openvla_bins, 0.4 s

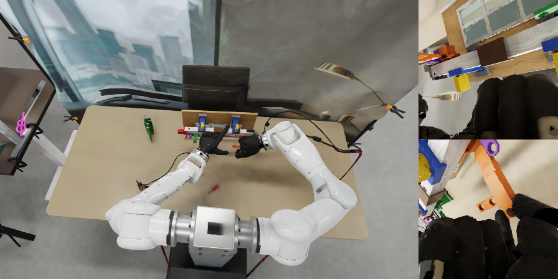R 159 57 1209, -8 25 96, 99 -4 10, 16, tips -17 -139 201, -14 -159 195, -21 -125 110, -6 -125 109, 8 -117 98. L 54 -3 1189, 59 2 81, 8 -100 -3, 93, tips -70 79 200, -52 215 201, -19 123 108, -9 124 93, 8 116 92. Camera 1262, 2 -50 -86

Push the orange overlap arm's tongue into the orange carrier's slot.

129 122 131 130 125 120 0 128 128 128 128 128 128 128 128 128 128 128 128 128 128 128 128 128 128 128 128 128 254 128 128 128 128 128 128 128 128 128 128 128 128 128 128 128
